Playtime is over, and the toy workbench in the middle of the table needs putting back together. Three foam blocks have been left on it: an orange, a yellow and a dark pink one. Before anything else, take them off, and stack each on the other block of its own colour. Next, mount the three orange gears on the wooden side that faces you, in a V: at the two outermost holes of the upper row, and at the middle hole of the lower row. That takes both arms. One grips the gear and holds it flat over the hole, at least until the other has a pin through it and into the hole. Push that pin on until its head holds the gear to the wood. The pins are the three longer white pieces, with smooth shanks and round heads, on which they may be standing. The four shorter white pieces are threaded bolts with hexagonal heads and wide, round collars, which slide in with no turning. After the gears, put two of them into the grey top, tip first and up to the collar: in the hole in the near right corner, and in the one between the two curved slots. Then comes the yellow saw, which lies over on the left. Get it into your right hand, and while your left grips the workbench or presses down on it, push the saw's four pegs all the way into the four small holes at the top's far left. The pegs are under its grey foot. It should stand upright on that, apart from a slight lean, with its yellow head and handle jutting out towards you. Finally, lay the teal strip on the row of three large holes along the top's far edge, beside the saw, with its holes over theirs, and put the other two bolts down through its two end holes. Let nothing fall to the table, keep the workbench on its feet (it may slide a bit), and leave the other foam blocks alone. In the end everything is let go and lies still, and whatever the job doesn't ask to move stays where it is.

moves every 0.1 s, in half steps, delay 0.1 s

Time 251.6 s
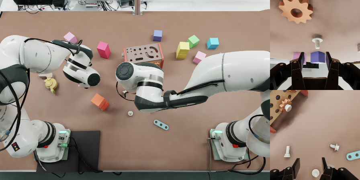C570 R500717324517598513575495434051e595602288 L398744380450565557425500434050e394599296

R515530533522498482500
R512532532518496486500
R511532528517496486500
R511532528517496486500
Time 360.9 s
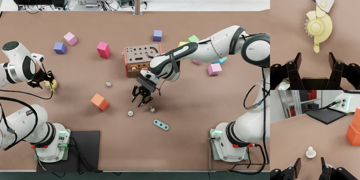C570 R494747314446550433422500563046e614633338 L356737341496599488586510550062e385592264

R505498496
R503500497
hold
hold
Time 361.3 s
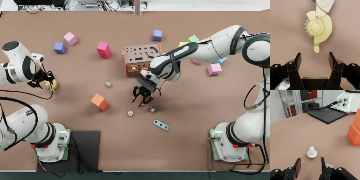C570 R495747313446551433422500562046e613632337 L356737341496599488586510550062e385592264

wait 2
R486508483
R477516468
R474516466
R467520462
R464522466494504502500
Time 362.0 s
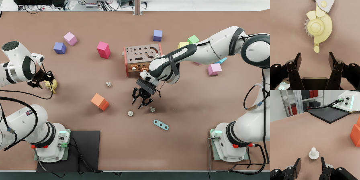C570 R494749310448552433421500561046e612632337 L356737341496599488586510550062e385592264

R464520474494506502500
R465520478492508502500
R467520481493508504500
R468516485491508505500
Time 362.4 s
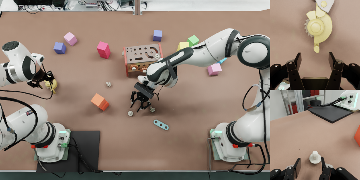C570 R492751306448553433421500561046e609633337 L356737341496599488586510550062e385592264

R466514486491506505500
R466512486493506504500
R465510488493506504500
R465508490494506506500
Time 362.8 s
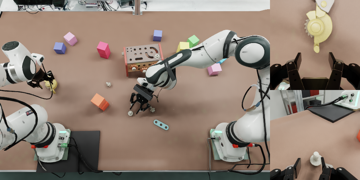C570 R491753303448553433421500561046e608635337 L356737341496599488586510550062e385592264

R467506494494506506500
R467506496494506506500
R468506498494506506500
R469506495494506506500
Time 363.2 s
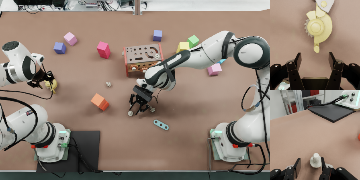C570 R490754302449553433421500561046e607636337 L356737341496599488586510550062e385592264

R470504497493506504500
R472504497493506504500
R472504499493506504500
R473504500493506504500
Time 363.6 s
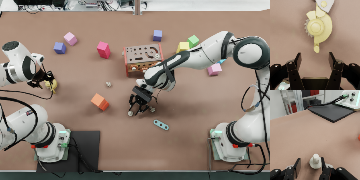C570 R490754302449553433421500561046e606637337 L356737341496599488586510550062e385592264

R473504500493506504500
R473504500493506504500
R477504499493506504500
R483504499496504506500
R489502499
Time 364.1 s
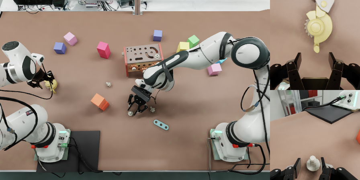C570 R487755302446551433423502563046e606639338 L356737341496599488586510550062e385592264

hold
R501496502
R505494503
R507494502
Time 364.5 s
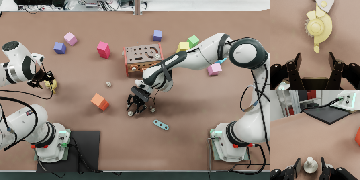C570 R485755301445550433423500563046e605641339 L356737341496599488586510550062e385592264

R507494502
R509496501
R509496501
R509498501
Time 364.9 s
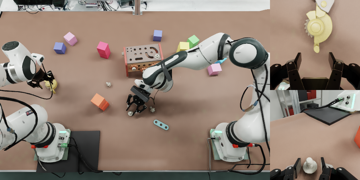C570 R485755302445549433423500564046e606641339 L356737341496599488586510550062e385592264

R510498499
R510498497
R509498495
R505498496
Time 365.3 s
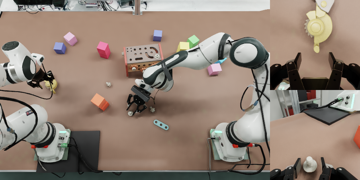C570 R486755302445549433423500564046e606641339 L356737341496599488586510550062e385592264

R504498499
hold
hold
hold
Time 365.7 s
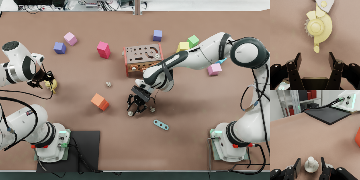C570 R486754302445550433423500563046e606640339 L356737341496599488586510550062e385592264

hold
R500502500499500498460
R499502498499500498460
R499502498499500498460
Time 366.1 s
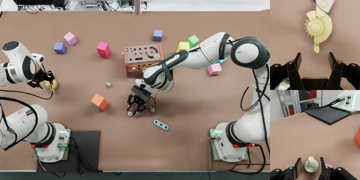C570 R486754302445550433422499563036e606640339 L356737341496599488586510550062e385592264

R500502500499500498472
R500502500499500498487
R500502500499500498489
R500502500499500498489
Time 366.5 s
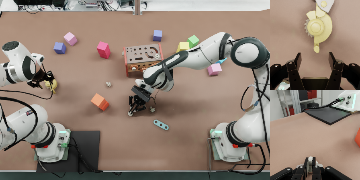C570 R487754302445550433422500563012e606640339 L356737341496599488586510550062e385592264

R500502500499500498489
hold
hold
hold
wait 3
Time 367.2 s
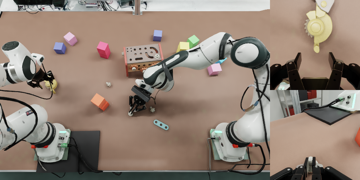C570 R487754302445550433423500563012e606639339 L356737341496599488586510550062e385592264

hold
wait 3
R498480501508500493490
R498460501515500487490
R497460499529500478490
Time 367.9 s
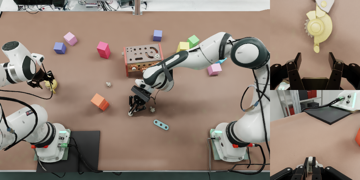C570 R486753302446552433423501564012e605636336 L356737341496599488586510550062e385592264

R501468497539498471490
R506486494548498466490
R513500494551496462490
R514506498551496462490
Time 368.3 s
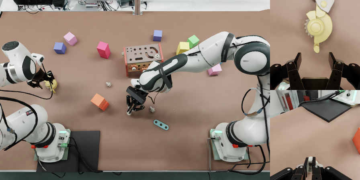C570 R484749301453567442423502564012e599626327 L356737341496599488586510550062e385592264

R516510503550498465490
R517514507548498466490
R517518507548498466490
R517520507546498466490
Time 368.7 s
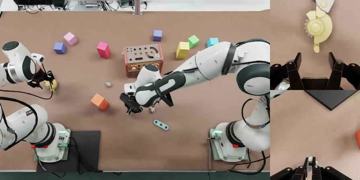C570 R484748300468586460423502564012e590615308 L356737341496599488586510550062e385592264

R514522504544498467490
R511522503541496466490
R512524505541496466490
R511528507541496464490
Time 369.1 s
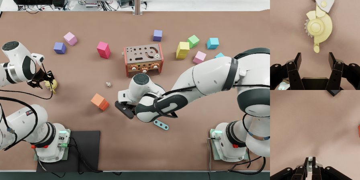C570 R485748300484597481423500564012e585611294 L356737341496599488586510550062e385592264

R509530508541496464490
R509534510543496463490
R506536511543496463490
R502544512543496463490
